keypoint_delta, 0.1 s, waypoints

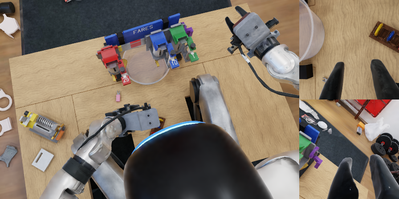R 199 480 311, -42 29 86, 68 -53 51, 21. L -35 694 114, 44 81 38, 21 32 -92, 36. Camera 942, 0 97 22, 100 0 0

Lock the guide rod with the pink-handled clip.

R499495503506495504500499498 L510497503473508513492500502
